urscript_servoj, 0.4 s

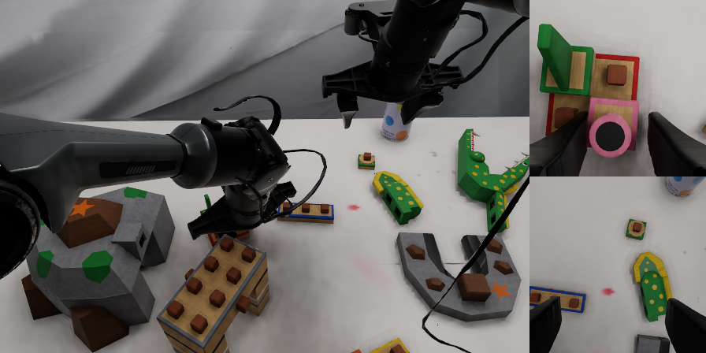R joints 22 109 -102 -10 66 23, 447 -156 192, 36 0 -93, 3 -100 1, 75. L joints -43 130 -92 25 52 -84, 393 47 28, 34 18 -92, 47 -88 0, 42. Camera 27 -15 471, 73 4 -68, 0 -100 -5
servoj([0.3829, 1.9111, -1.7741, -0.1751, 1.1446, 0.3930]) # right
rq_move(63) # right
servoj([-0.7567, 2.2727, -1.6066, 0.4291, 0.9042, -1.4730]) # left
rq_move(148) # left

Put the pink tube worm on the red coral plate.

rq_move(61) # right
servoj([-0.7862, 2.1834, -1.6080, 0.3991, 1.0037, -1.4551]) # left
rq_move(146) # left
